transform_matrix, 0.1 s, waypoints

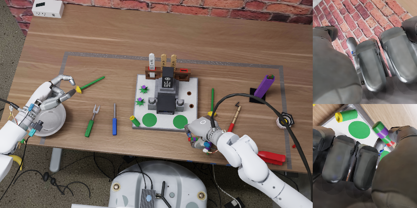R 354 -106 159, -14 15 -98, -95 -29 9, 11, tips -20 -153 235, -19 -171 236, -2 -142 143, 18 -144 136, 36 -150 126. L 446 319 338, 24 -96 -12, 94 27 -22, 19, tips -44 149 230, -43 174 229, -14 143 136, 7 145 130, 26 152 122. Camera -9 -10 1352, 38 4 -92, 10 -100 0
right matrix: 0.265 -0.954 -0.140 0.354 -0.946 -0.285 0.154 -0.106 -0.187 0.092 -0.978 0.159; gripper: 0.011; thumb: -0.020 -0.153 0.235; index: -0.019 -0.171 0.236; middle: -0.002 -0.142 0.143; ring: 0.018 -0.144 0.136; little: 0.036 -0.150 0.126
left matrix: -0.243 0.939 0.244 0.446 0.064 0.267 -0.962 0.319 -0.968 -0.218 -0.125 0.338; gripper: 0.019; thumb: -0.044 0.149 0.230; index: -0.043 0.174 0.229; middle: -0.014 0.143 0.136; ring: 0.007 0.145 0.130; little: 0.026 0.152 0.122

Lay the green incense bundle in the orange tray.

right matrix: 0.250 -0.957 -0.144 0.362 -0.946 -0.273 0.174 -0.114 -0.206 0.093 -0.974 0.181; gripper: 0.005; index: -0.019 -0.172 0.236
left matrix: -0.229 0.948 0.221 0.440 0.128 0.255 -0.958 0.318 -0.965 -0.191 -0.180 0.342; gripper: 0.021; thumb: -0.043 0.149 0.229; index: -0.042 0.173 0.229
